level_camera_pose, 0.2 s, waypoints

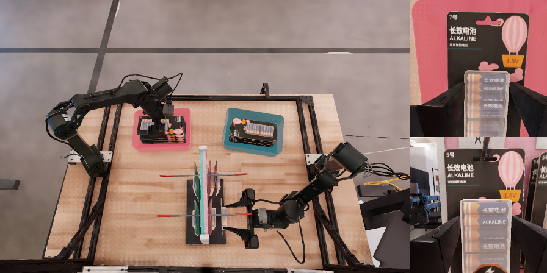R 56 805 98, -98 -18 0, 0 -1 100, 56. L -190 923 494, 21 98 -1, 1 -1 -100, 50. Camera 1026, -1 91 42, 100 1 0
R514701274402482500500499600056 L453731374521598499501499400050

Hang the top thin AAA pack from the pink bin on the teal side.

R513701274402481500500499600015 L453731374521598499501499400009
